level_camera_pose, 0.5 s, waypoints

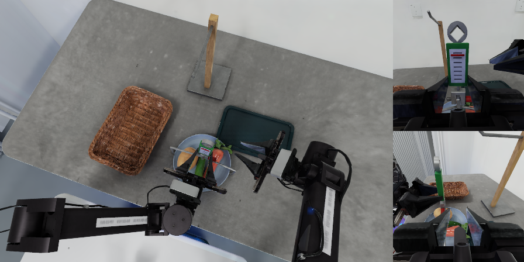R 119 597 137, -83 28 48, 50 -1 87, 32. L 20 612 128, 33 1 94, 94 4 -33, 36. Camera 805, 0 95 30, 100 0 0
R530649284417528548550499587032 L505653282533501594594504467036

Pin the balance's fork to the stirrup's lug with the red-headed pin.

R531633299429522567569502573032 L501639291530510595595503469000
